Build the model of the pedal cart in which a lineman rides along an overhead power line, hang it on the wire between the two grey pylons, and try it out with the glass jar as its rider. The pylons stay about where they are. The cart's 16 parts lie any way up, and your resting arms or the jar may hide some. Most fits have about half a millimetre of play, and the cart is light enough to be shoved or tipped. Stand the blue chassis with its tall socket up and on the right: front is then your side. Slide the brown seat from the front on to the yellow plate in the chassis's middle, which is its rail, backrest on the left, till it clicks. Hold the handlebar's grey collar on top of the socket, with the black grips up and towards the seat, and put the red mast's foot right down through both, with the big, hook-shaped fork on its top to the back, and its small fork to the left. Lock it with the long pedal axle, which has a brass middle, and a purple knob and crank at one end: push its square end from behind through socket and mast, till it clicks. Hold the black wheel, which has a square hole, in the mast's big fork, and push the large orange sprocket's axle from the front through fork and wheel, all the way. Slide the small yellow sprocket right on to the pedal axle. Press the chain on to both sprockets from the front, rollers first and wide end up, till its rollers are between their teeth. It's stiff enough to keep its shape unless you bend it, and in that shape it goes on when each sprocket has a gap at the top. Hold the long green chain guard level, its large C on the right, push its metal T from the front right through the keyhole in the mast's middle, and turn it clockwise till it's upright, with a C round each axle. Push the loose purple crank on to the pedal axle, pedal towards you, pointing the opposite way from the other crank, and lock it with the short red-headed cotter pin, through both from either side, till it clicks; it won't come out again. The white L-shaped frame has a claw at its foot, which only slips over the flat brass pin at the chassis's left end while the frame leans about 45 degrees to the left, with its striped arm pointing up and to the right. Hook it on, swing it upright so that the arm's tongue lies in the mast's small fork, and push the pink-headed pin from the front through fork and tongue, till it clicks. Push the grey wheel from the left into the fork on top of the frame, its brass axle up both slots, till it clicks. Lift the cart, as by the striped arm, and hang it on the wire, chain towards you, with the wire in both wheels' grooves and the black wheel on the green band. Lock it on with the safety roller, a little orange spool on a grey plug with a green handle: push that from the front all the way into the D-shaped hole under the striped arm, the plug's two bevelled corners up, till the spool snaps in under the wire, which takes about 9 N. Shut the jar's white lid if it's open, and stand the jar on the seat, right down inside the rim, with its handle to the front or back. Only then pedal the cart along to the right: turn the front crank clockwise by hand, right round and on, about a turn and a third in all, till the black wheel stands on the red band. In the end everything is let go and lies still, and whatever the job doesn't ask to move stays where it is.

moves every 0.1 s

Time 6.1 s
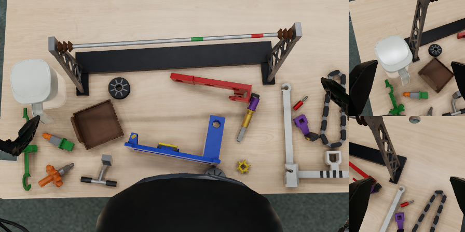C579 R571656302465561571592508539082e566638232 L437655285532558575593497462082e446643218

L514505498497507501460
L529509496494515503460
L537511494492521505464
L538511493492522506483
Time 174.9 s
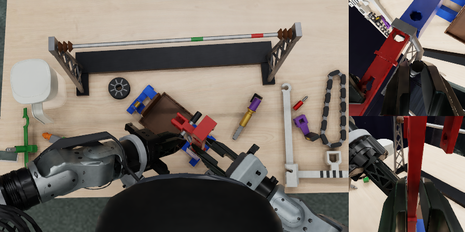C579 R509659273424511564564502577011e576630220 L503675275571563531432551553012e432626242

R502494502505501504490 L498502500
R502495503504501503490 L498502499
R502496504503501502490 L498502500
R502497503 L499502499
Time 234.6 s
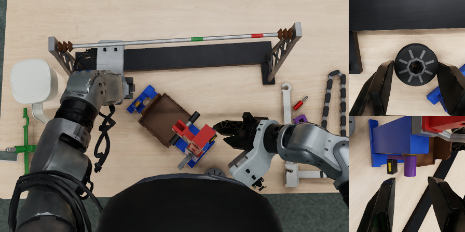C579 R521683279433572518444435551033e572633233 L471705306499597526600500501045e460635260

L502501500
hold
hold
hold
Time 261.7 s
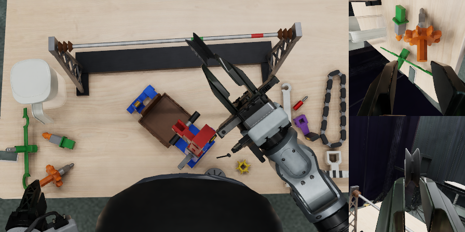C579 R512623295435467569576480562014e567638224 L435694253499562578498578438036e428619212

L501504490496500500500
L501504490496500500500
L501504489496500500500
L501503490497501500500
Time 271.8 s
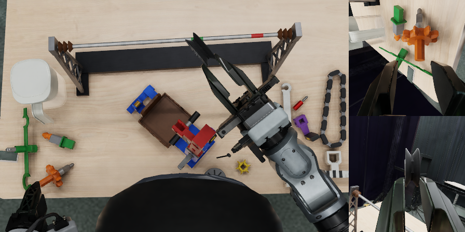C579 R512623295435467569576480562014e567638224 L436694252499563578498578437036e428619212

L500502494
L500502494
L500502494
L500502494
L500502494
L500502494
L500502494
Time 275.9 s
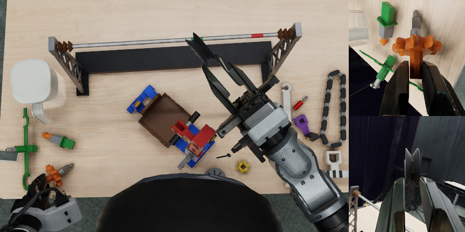C579 R512623295435467569576480562014e567638223 L435701257500573569511568428013e428622216

hold
L501501502
L501501502
L501500502
hold
L501501502
L501501502
hold
R511503491497500499490 L501498501
R522505481495500498490 L500494501
R530503474495500498490 L500492500
R520496482 L499493502
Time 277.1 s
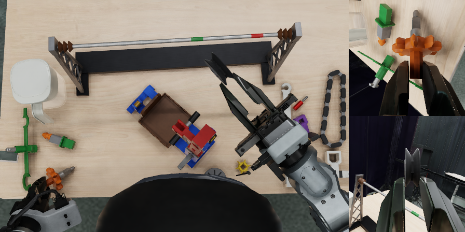C579 R519626288434474571575481563014e572632216 L436700256501574567511566426013e427620216

R520498483497499499490 L499489505
R524502479494499498490 L499486505
R530506474491499496490 L499483505
R520499483495500499490 L500488506
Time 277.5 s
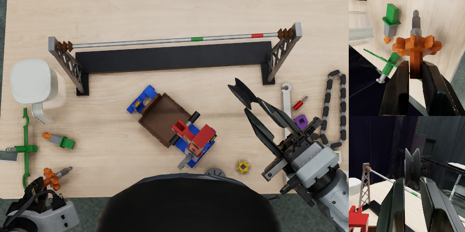C579 R527629281432484572574484566014e577623208 L436696256501574567511566426013e426617216

R518502483495500498490 L500489506
R520510479492499497490 L500489506
R525516473488499494490 L499487505
R518522476487499494490 L502488505501496501490
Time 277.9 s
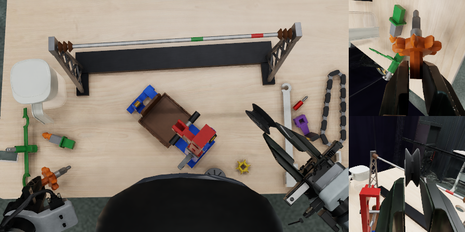C579 R533633272431496572572488569014e579614202 L436693256500575567511566426013e425614217

R510528477486498494490e497486485 L504490504500493502490
R504529481487498495490e495494488 L505491504500492502490
R496533484487499494490 L505492501498491501490
R487537486487498494490 L506492499496489500490
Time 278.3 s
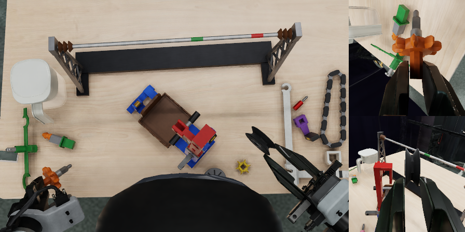C579 R534640267429507570570493571014e578612199 L437691256494576565516565426013e425613217

R481540486486498494490 L507491498495487500490
R486529489489499496490 L505493500497491500490
R486526490490499497490 L507494497495489498490
R483524492492499498490 L509495493492485495490
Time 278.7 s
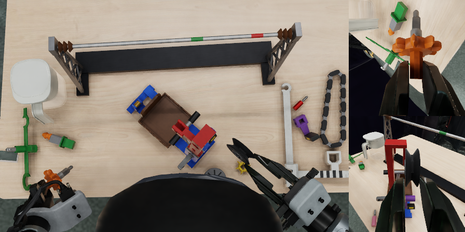C579 R528652264429520567568499573014e577615199 L440689253485581557528558424013e425614216

R484522493493499498490 L513496490490482492490
R487518493494499498490 L514497489489482490490
R493512494495499499490 L516499489489484489490
R497507495497500500490 L517500489489485488490
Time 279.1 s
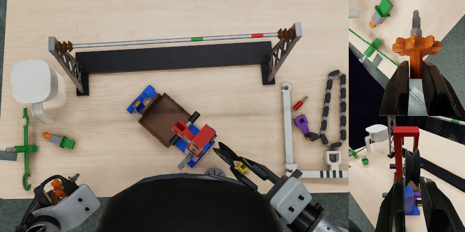C579 R524656264428524565568501574014e575619199 L445689248485590540550542424013e426616215

R499504496 L519501489489486487490
R500504496 L520500491489486486490
R500504496 L521501491489487484490
R500503496 L522500493490488484490
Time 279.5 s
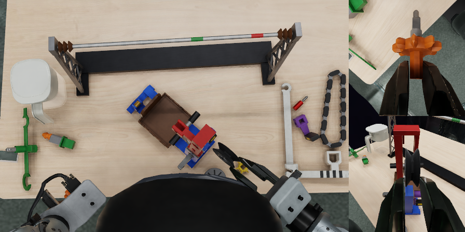C579 R524656263428524565568501574014e575619199 L451690244494596526565523428013e427617213

R500503496 L523500495490488483490
R499503496 L524500495490488483490
R499503496 L524499498490489483490
R500503496 L526499498490490482490
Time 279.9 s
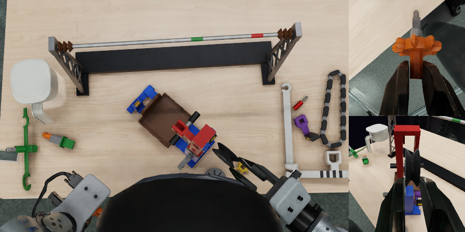C579 R524656263428524565568501574014e575619199 L460690241513598511578497438013e428620213

R500503497 L526498499490491481490
R500503497 L526497500490491481490
R500503497 L527494503491491481490
R500503496 L527493503491491481490
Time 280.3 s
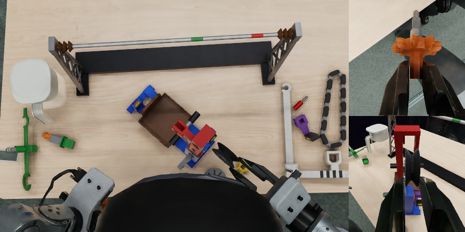C579 R524656263428524565568501574014e575619199 L468689240532595502581474447013e428622214

R500503496 L527492504490492481490
R500503497 L527491505490492480490
R500503497 L526488506491492479490
R500502497 L525487506491492479490
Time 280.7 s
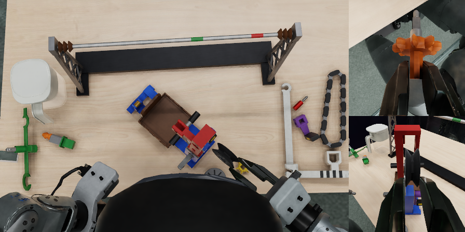C579 R524657263428524565568501574014e575619199 L478686239555583493575446461013e430625216

R500502497 L525485510492492479490
R500502497 L525483512492492479490
R500502497 L524481510492493479490
R500502497 L524480510492493479490e507512503
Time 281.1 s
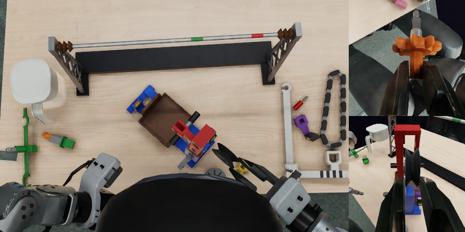C579 R524657263428524565568501574014e575619199 L486681242574566491562426474013e431628218

R500502497 L522478511493493478490e508512503
R500502498 L520476513493493478490
L516474516494493479490
L516472516494492478490
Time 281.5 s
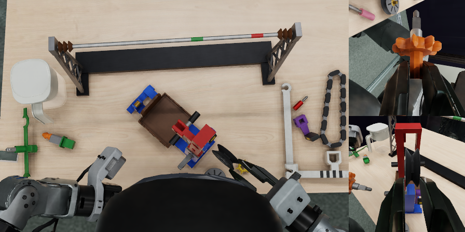C579 R524657263428525565568502573014e575619199 L493674245589545492543411486013e433632219

L514470516495492478490
L512470516496492478490
L508478513498494485490
L505480512499495487490
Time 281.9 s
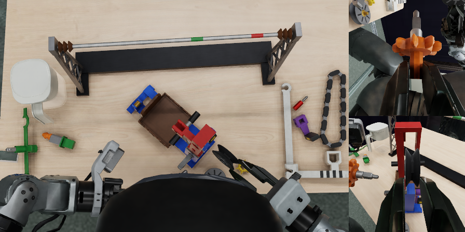C579 R524657263429525565568502573014e575619199 L496667248596526496526404495013e434633220

L505479512500495487490
L504479512500495487490
L504481511500496488490
L502484510500496490490
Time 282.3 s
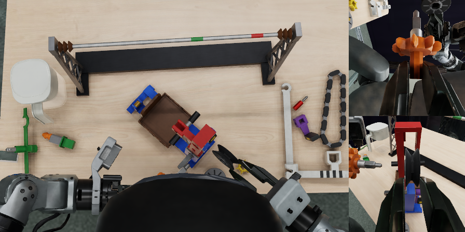C579 R524657263429525565568502573014e575619199 L498662250599514500514401498013e435634220

L502485509501497492490
L501486509501497493490
L501487508501497493490
L501487508501497493490
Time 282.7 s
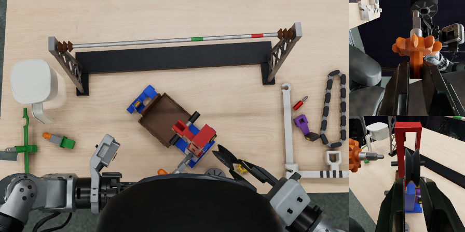C579 R524657263429525565568502573014e575619199 L498659252600506503506400499013e435634220

L501487508501497493490
L501490507501498495490
L501493506501498497490
L501494505
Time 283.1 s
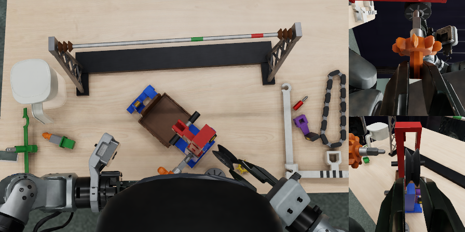C579 R524657263429525565568502573014e575619199 L498657253600502504502400500013e435635220

L500494505
L500494505
L501495504
L501495504
L501495504
L500495504
L500495504
R499500501 L502495505
R498500503 L503495506
R496500504 L504495507
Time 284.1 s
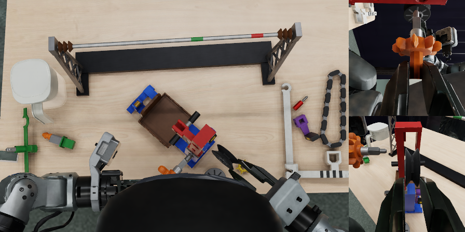C579 R524657263429525565568502573014e575619199 L498657253600502505502400500013e436635220

R494500506501499501490 L504494508
R493499506 L504494508
R493499506 L505494507
R494501505 L504495506
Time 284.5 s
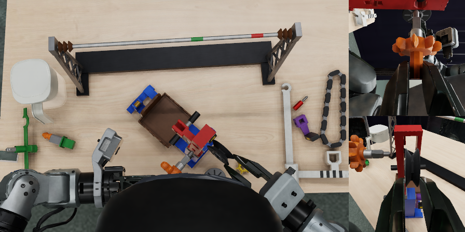C579 R522657265428524565568503574014e575621200 L499657255600502505502400500013e436636221

R493499506 L502495504
R493498506 L501495504
R493498506 L501495503
R493498506 L501495503e505505499
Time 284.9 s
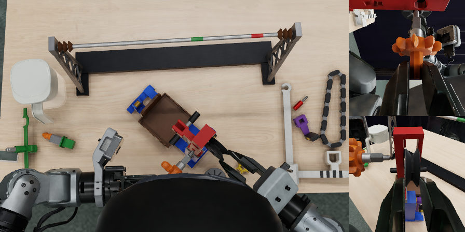C579 R520658267428524565568503574014e574623201 L500657255600502505502400500013e436636221

R492498506 L501495504e505505499
R492498506 L500497504
R493497506 L499498504
R493497506 L500497504
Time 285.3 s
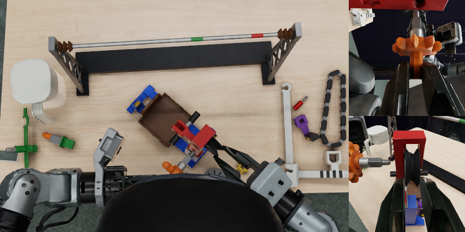C579 R518657268428524565568503574014e574625203 L500656255600501505501400500013e437637220

R493497506 L500497504
R493498505 L500496504
R495498504 L500496504
R496498503 L500496504
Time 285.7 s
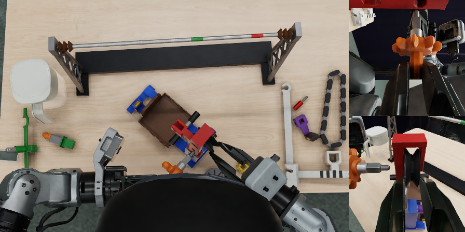C579 R516657270428524565568503573014e573626204 L500657255600502505502400500013e437637220

R496497503 L500496504
R497497502 L500496504
R498497502 L500496504
R498497502 L500496504
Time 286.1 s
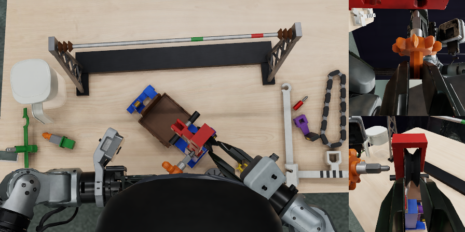C579 R516658270428525565568503573014e573627204 L500657255600502505502400500013e438637220

R498497502 L500496504
R498497502 L500496504
R498497501 L501496503
R498497501 L501497502
R498497502 L501497502
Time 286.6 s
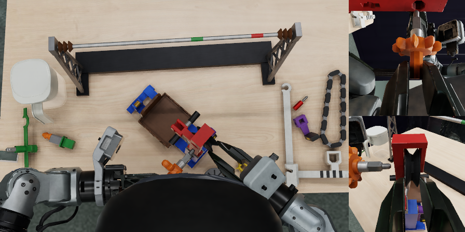C579 R516658270428525565568503574014e573627204 L500656255600501506502400499013e438637220

R498497502 L501497501
R498497501 L501498501
R499497501 L501498501
R499497501 L501498501
R498496502
R498496502 L500498501
R498497502
R499497501
R499497501
R499497502
R499496502
R499497502
R499497502
R499497502
R499497501
R499497502
R499497502
R498496502502500500490 L499500501499501500490
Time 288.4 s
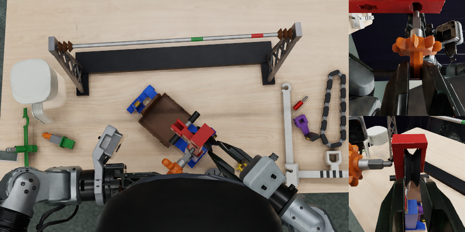C579 R516658270428525565568503573014e573627204 L500656256600501505501400499013e438637221

R497496503 L499500502498502499490
R496495503 L499501501
R497496503 L499503499
R498496502 L500503498
